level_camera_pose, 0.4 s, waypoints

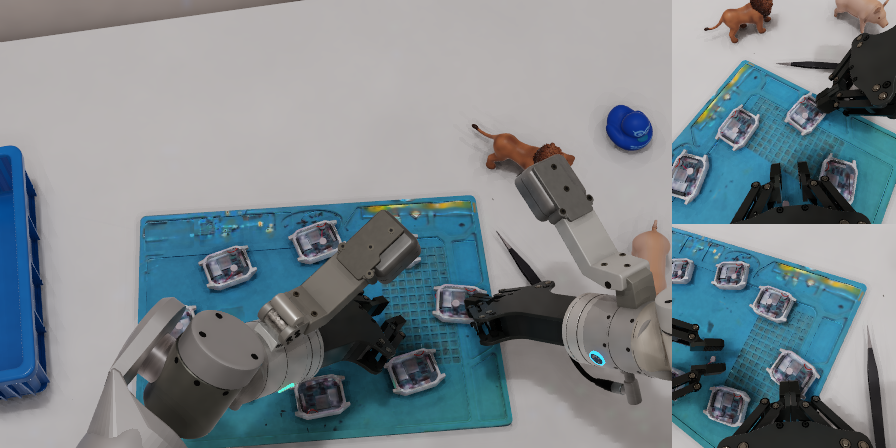R 128 874 383, -53 73 43, 80 26 54, 0. L 46 870 371, 56 68 47, 64 1 -77, 17. Camera 911, 0 88 47, 100 0 0
R532719346447573543580526554000 L511718343556568547564501423017

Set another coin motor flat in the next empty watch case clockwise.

R526718338440572535570526566000 L506721339553568551569500428017
